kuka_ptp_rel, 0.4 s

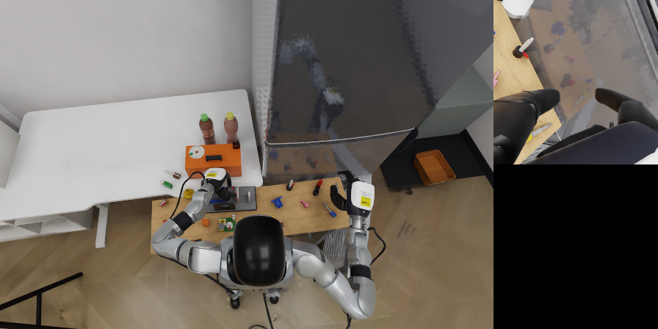R joints 55 -50 -30 -21 -8 -13 -23, 281 -314 220, 77 38 -51, 63 -35 69, 43, tips -19 95 190, -20 151 199, -18 101 111, -38 101 107, -57 105 101. L joints -22 55 -47 -14 14 31 -16, 333 95 38, -8 -49 -87, 100 -5 -6, 29, tips 10 98 191, 12 143 195, 12 102 112, 31 108 109, 50 113 101. Camera -112 24 1120, 46 -1 -89, -3 -100 -1

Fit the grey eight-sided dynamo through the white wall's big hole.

R: GRIP(49.7)
L: PTP_REL {A1 0.01, A2 -0.03, A3 0.04, A4 -0.02, A5 0.08, A6 0.00, A7 0.07}
L: GRIP(0.0)
